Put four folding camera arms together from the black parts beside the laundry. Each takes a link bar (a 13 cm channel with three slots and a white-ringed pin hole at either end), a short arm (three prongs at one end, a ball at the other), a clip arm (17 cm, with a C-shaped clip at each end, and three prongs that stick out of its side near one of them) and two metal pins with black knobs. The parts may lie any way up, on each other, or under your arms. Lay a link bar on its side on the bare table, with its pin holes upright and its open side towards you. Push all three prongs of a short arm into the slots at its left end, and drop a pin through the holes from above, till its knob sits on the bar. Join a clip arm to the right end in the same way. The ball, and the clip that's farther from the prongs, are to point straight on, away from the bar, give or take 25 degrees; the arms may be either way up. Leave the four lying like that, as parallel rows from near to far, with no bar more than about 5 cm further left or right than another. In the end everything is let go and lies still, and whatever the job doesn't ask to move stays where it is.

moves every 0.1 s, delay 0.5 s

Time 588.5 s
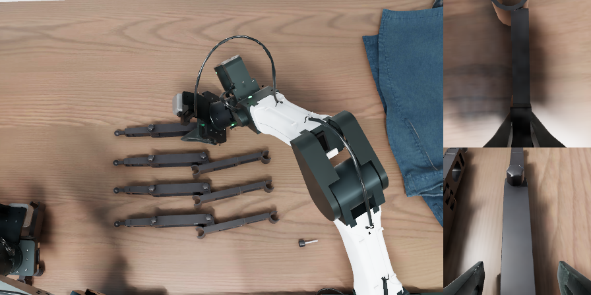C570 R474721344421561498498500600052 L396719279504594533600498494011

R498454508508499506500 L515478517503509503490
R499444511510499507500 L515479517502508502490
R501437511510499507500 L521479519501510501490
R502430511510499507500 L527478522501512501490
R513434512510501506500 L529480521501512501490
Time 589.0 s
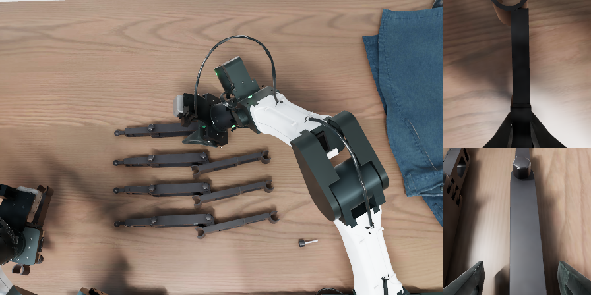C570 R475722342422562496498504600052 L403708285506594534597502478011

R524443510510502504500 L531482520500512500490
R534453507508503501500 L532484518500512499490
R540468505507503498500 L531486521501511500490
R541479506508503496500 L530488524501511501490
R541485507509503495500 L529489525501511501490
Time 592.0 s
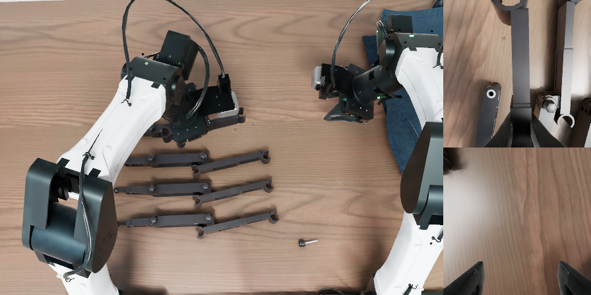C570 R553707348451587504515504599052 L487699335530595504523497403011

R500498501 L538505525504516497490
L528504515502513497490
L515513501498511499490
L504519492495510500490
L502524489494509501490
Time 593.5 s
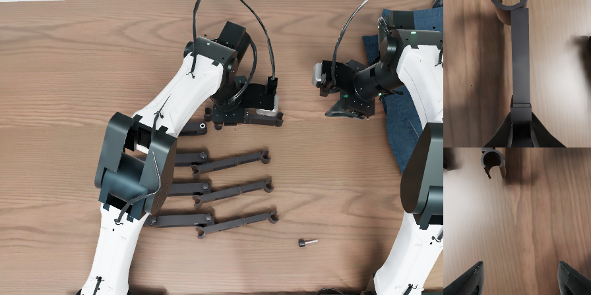C570 R553705349451587506513501599052 L506715346530595493490496401010

L502511499499502498490
L502508498499502498490
L501506497498502498490
L502504498498502498490
L502503498498502498490
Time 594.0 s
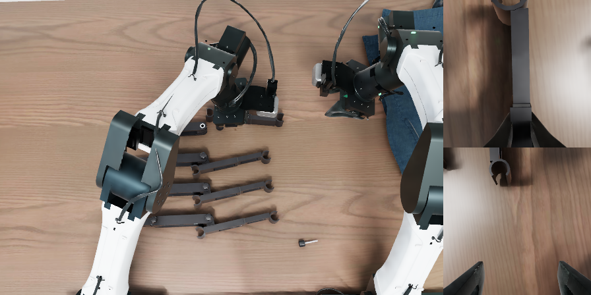C570 R553705349451587506513501599052 L507719348531595495489499401010

L501503498
L501502499
L500502500
hold
hold
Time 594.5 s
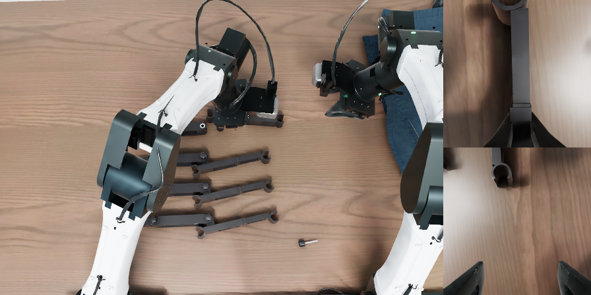C570 R553705349451587506513501599052 L507721348531595495489499401010

hold
L500501501500500500534
L500501500500500500534
L500500500500500500522
L500496501
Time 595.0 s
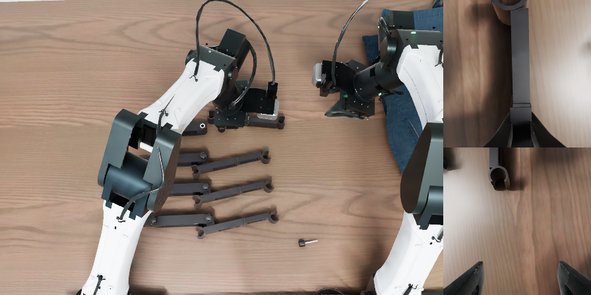C570 R553705349451587506513501599052 L508721347533594494487498401010

L500495502
L501495502
L501495501
L501495502
L501489503502500500500
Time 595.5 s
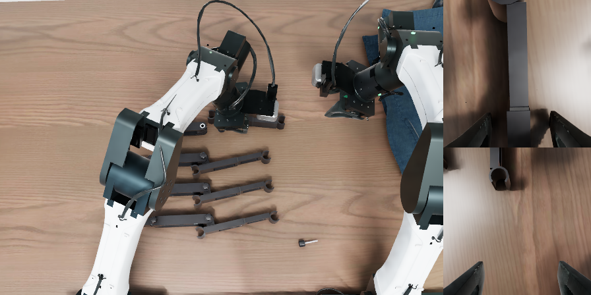C570 R553705349451587506513501599052 L508723347532594492487496401043

L501483504503500499500
L501475507504500499500
L501469507504499499500
L502456511507500497500
L502447513509499497500
R486499499500498499500 L488448508506497497500
R473500498500495498500 L474455504502495498500
R462500496500494498500 L461464499497494499500
R471500497500496498500 L470476500498495499500
R474500499500499496500 L472484499499497494516
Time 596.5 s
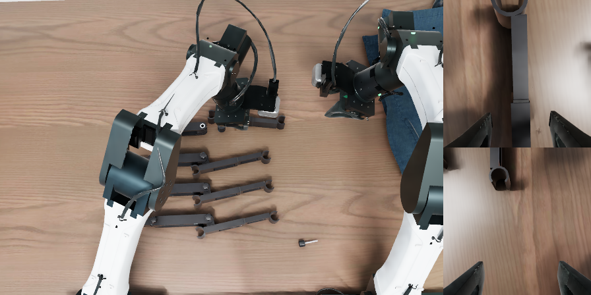C570 R553705349451587506513501599052 L508717347532594492487496401043

R473501502500501494500 L469489495498499489516
R471501502500501493500 L467491492497500487507
R466502501500501493500 L463495494497499485500
R466502503501502492500 L465497492498499483500
R472502505501503493500 L473496492499500484500
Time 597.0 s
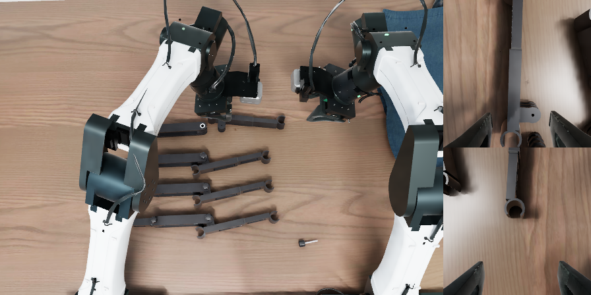C570 R543706347451587501506503600052 L497706347533594491493493400047

R469502506501504492500 L473494493501499482500
R467502509502504492500 L472493494503498481500
R470503511503504493500 L476492494503498483500
R472507511502506493500 L477491495505498484500
R478511511501508493500 L482490495506498486500
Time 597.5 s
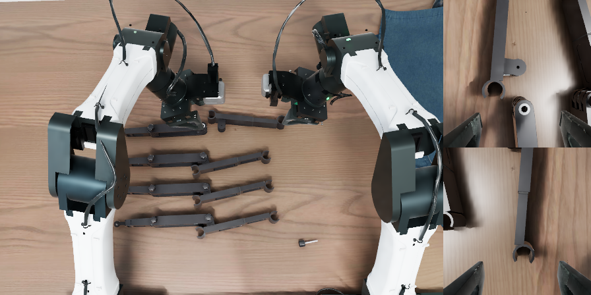C570 R529707345456590498504504600052 L482708345547587485497485401059

R479512512501508493500 L484490495506498487500
R481511511501507493500 L485490497506498489500
R487510512501506494500 L491490498505499491500
R493509512501505495500 L493492498506500491500
R497508511502504496500 L494495498507500491500
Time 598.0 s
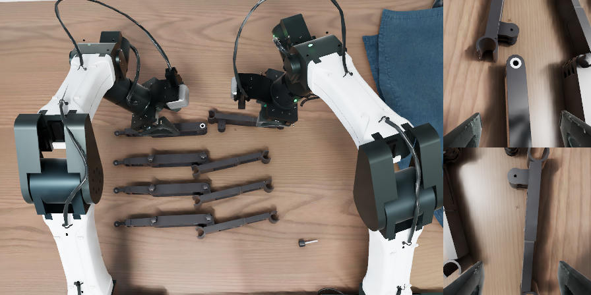C570 R516706345461592500506502600052 L470710343564576488499484401059

R499508510502502497500 L493498498507499491500
R498507509502501497500 L493498498506499491500
R498508508501501497500 L494498498505499491500
R498508508501501497500 L494500498506499491500
R498506507 L496502497504499493500
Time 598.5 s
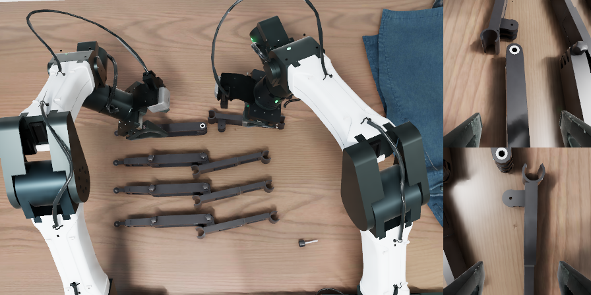C570 R510707345465594502512502599052 L464710342573568493500489401059

R499504504 L498502496502500495500
R499500503 L500501496500500497500
L500502496
L499503496
L499503496
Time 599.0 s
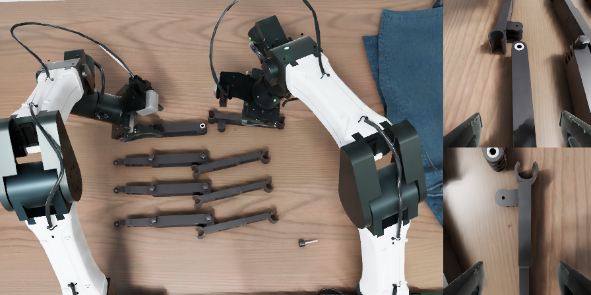C570 R510708347466594503513502599052 L461710343579561499501496400059

L499503496
L500502497
hold
hold
hold
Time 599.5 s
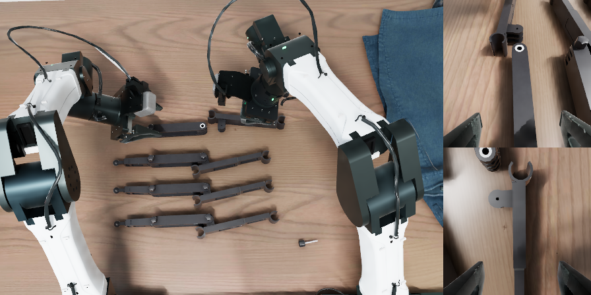C570 R510708348468595504513500599052 L461710343581559500501498400059

hold
R499510497499500500500 L505506497499501501500
R497518495497499500500 L510511495
R499519493496500499500 L510510494
R499522492496500499500 L510509496497501501500
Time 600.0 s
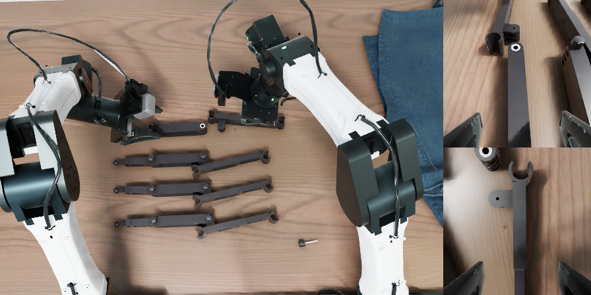C570 R510709348468595504513501599052 L461710342581558499501497400059

R499521494 L511510499
R500517493 L510508500
R501519491496500499500 L510511498497500501500
R502519492497500499500 L510512497497500501500
R502519491497500499500 L510512496496500500500
R502518491497500499500 L510512497496500500500
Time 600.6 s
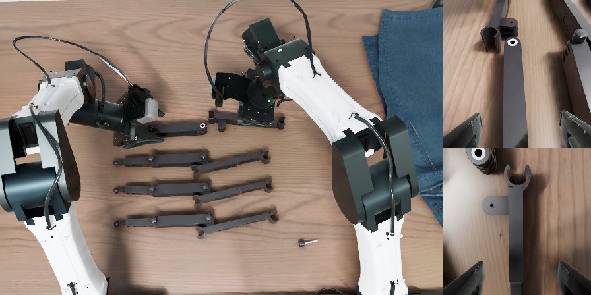C570 R508712349467594505513499599052 L462713341581559500501499400059

R501517493497501499500 L509512499497500500500
R501517494 L510511499497500500500
R501517494497501499500 L510510499497500500500
R502514493 L508508498496500500500
R503511492 L507506497496500500500
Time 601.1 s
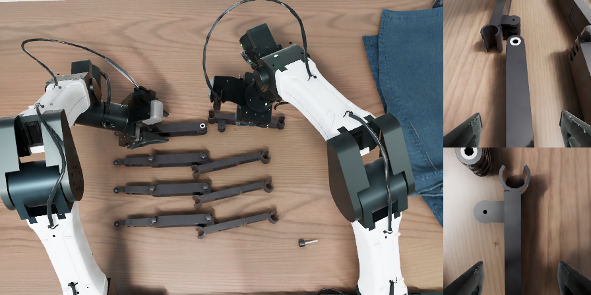C570 R507716349467594505513499599052 L464716342581559501501500400059

R504510491 L506504497497500500500
R504510491 L506504498497500500500
R504509491 L506503498
R503506494 L506503498
R502503497499500500493 L505503498498500500493
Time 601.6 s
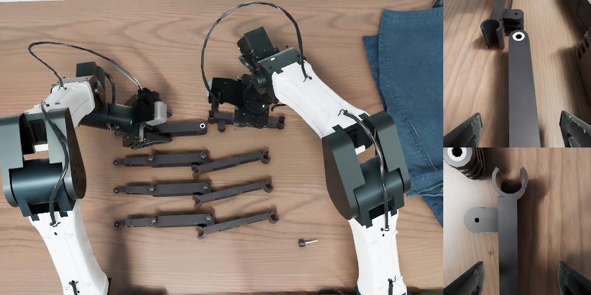C570 R506719350466594506513498599052 L465719343581559502501501400059

R501502498500500500493 L503502499498500500493
R501501499500500500486 L501501499499500500486
R500499500500500500486 L501501500499500500486
R500498501500500500486 L500500500500500500486
R500498501501500500486 L500500500500500500486
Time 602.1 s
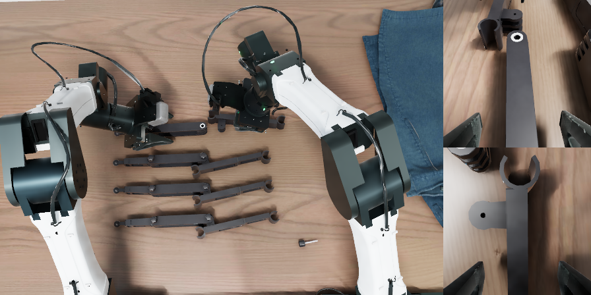C570 R507721348467594504513501599049 L466719342581559501501499400056

R500498501501500500486 L500499500500500500486
R500498501500500500487 L500499500500500500486
R500498501500500500489 L500499500501500500486
R500498501501500500492 L500500501501500500489
R500498501501500500493 L500499500500500500493
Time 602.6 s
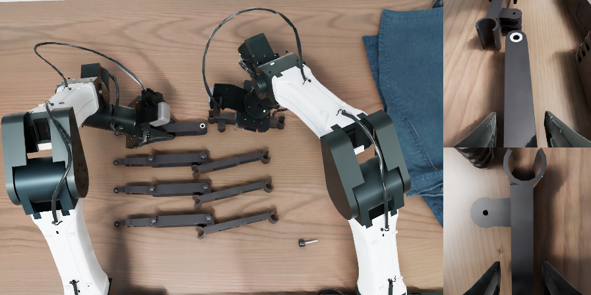C570 R507722348467594503513501599026 L467720342581559500502498400033

R500498501500500500495 L500499500500500500493
R500498501500500500495 L500499500500500500493
R500498501
R500498501
R496493501501499500490
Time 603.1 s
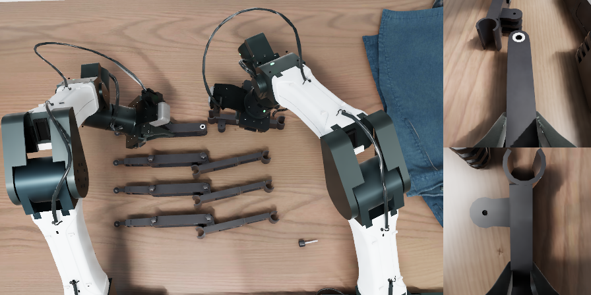C570 R507722348467594503513501599011 L467720342581559500502498400019

R492487500502499500490
R489489501
R488492501502500500490
R490494501
R493495502501502500490
R495496503
R497495504
R497495504
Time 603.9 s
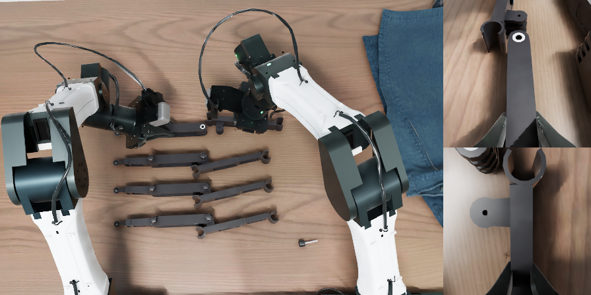C570 R505721347468595502512502599011 L467720342581559500502498400019

R497496503
R498496503
R498498502
hold
hold
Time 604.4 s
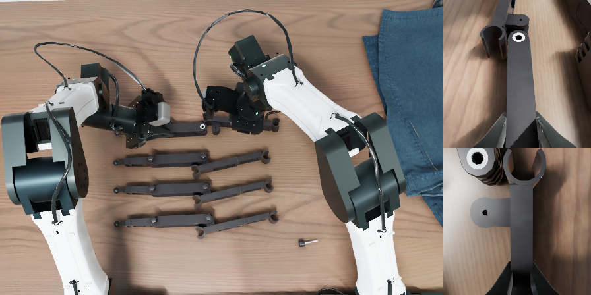C570 R504721346469595503513501599011 L467720342581559500502498400019

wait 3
R497501500
R494502500
R494502500
R495504499
R497506498
R499506499
R500505500
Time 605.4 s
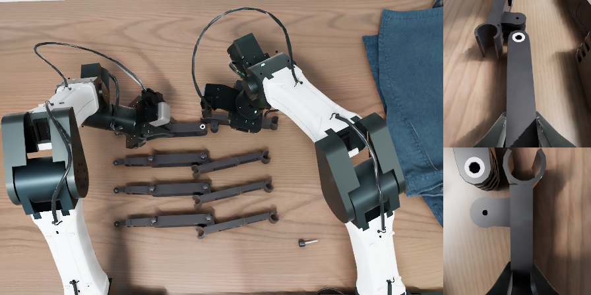C570 R503720347468595504514500599011 L467720342581559500502498400019

R501506500
R501507500
R501508499
R501508500
R501509499
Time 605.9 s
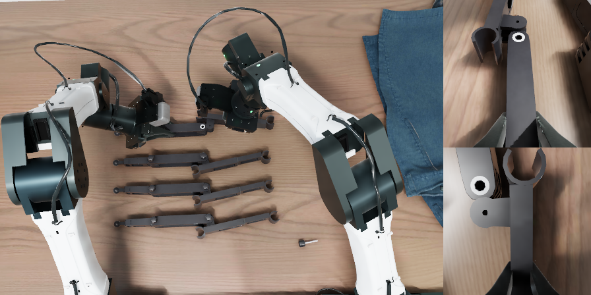C570 R501719347468595505514500599011 L467720342581559500502498400019

R501509499
R501510499
R501510500
R501510499
R501510499
R501510499
R501510499
R501510499
R502510499
R502510498
R503509498
R503509497
R504508498
R504508497
R504508497
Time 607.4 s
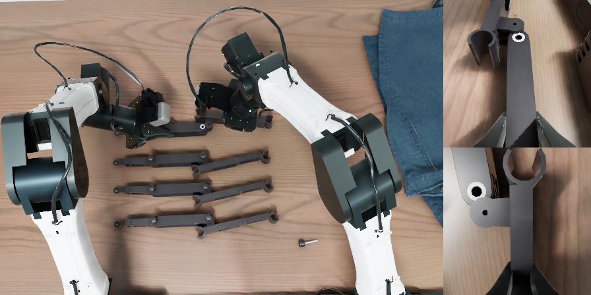C570 R500719348467594505513500599011 L467720342581559500502498400019

R504508497
R504508497
R504508497
R504508497
R506504499500501498490
R508499500
R512500499500502498490
R514500499500503498490
R516500498499503498490
R516500497499503498490
R515499497500502497490
R515499497500502496490
R515499497500502496490
R515499497500502496490
R515502497500502495490
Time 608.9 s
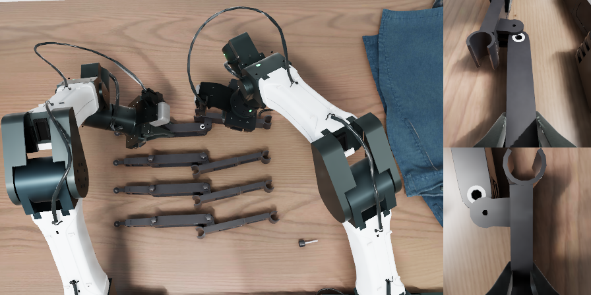C570 R499719348465594504514500599011 L467720342581559500502498400019

R513505498500501495490
R511505499500501496490
R511505499500501496490
R511505499500501496490
R511505499500501496490
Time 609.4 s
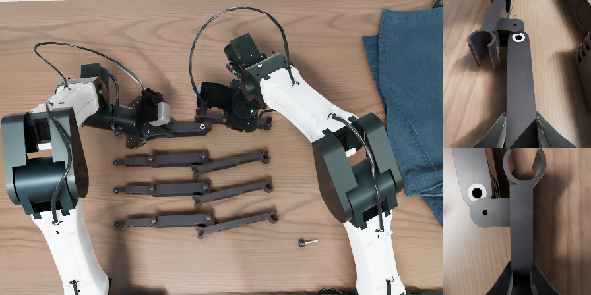C570 R500720347464593504515501599011 L467720342581559500502498400019

R511505499500501495490
R511505499499501495490
R511505499500501496490
R510504501500501496490
R510504500500501496490
R510504500500501496490
R510504501500501496490
R509504501500501496490
R509504501500501496490
R509504501500501496490
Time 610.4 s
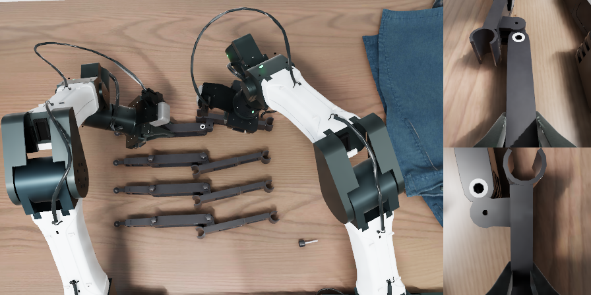C570 R500720347464593504515501599011 L467720342581559500502498400019

R509504501500500496490
R509504501500501496490
R509504501500501496490
R509504501500500496490
R509504501500500496490
R509504501500501496490
R508504501500500496490
R508499501502500497490
R507494502503500497490
R507494502502500497490
R505495503
R494488504502499504490
R492488504502499504490
R492488504502499504490
R492488504502499504490
R492488504502499504490
R492489504502499504490
R492489504502499504490
R492489503502499504490
R493490503502499504490
R494490503502499504490
R494491502502499503490
R494491502501499503490
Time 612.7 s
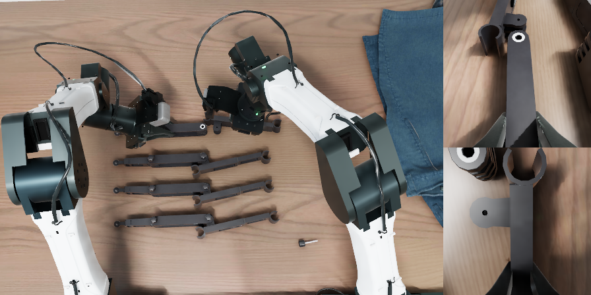C570 R505721346471596505517500599011 L467720342581559500502498400019

R495492501501499503490
R496494500
R498496499
R498496499
R499497499
hold
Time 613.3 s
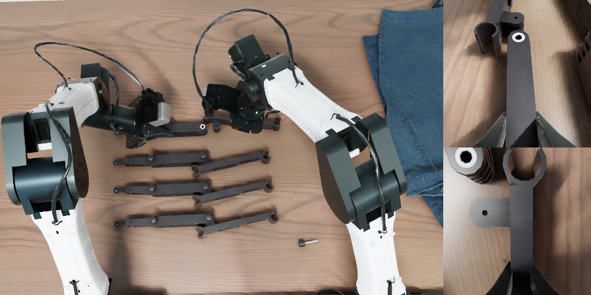C570 R504720347470595506516499599011 L467720342581559500502498400019

hold
hold
R501502499
R501502499
R501502499
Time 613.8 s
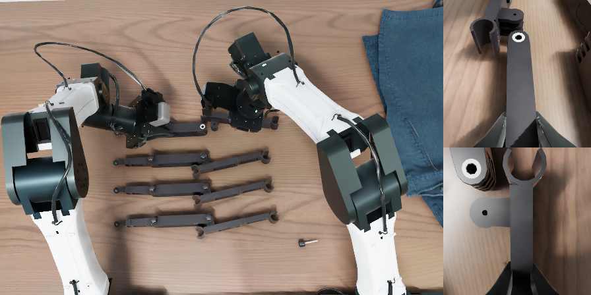C570 R503719347468595506516499599011 L467720342581559500502498400019

R501502499
R501502499
R501502499
R499504498
R497507497499500499490
R497509496498499499490
R497510497
R497510497
R497510497
R497510497
R498510497
R497510497
R498510497
R498509497
R500509498
R501509498
R501507499
R501503500
R500501500
hold
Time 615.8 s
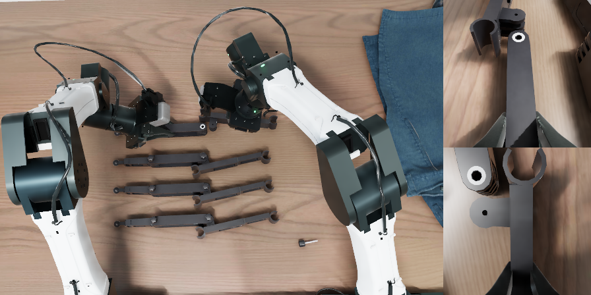C570 R502719347468595506515499599011 L467720342581559500502498400019

hold
R499500500
R497500499
R495500499
R494500500
R496499501
R498497503
R499496505
R499497505
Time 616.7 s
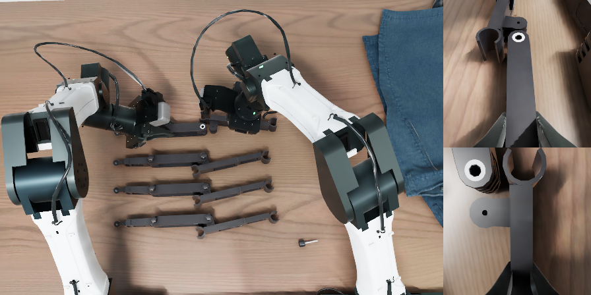C570 R502721347469595504515500599011 L467720342581559500502498400019

R498498505
R499498504
R499499504
R499499504
R499500504
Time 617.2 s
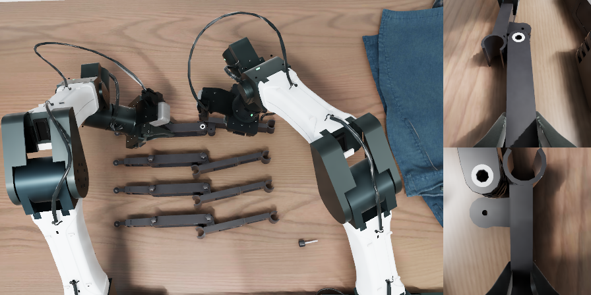C570 R501722346469595503514501599011 L467720342581559500502498400019

R499500504
R499500504
R499500504
R499500504
R499500504
R499500503
R499500503
R500500502
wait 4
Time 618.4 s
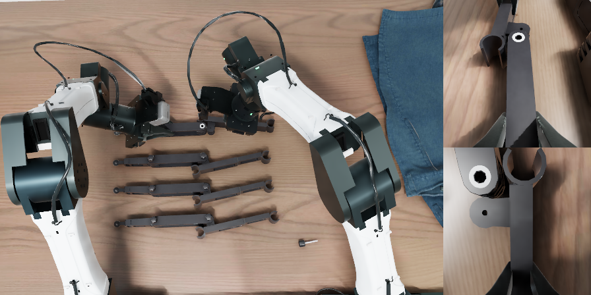C570 R501722346469595504514501599011 L466720342580559500502498400019

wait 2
R498499500
R497497501
R498495500
R499494499
R499495497
R498495497
R498494497
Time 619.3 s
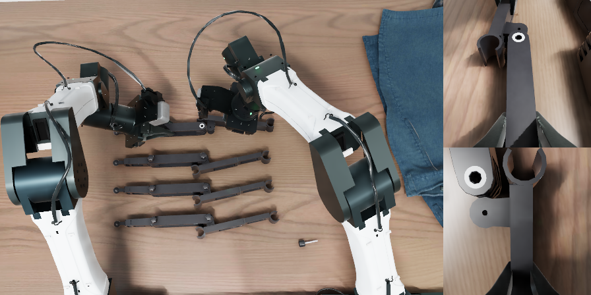C570 R501722347469595505515500599011 L466720342580560500502498400019

R499495497
R498495497
R498495497
R498495497
R498495498
R499497497 L498501501
R500497498 L496501501
R501497499 L496501501
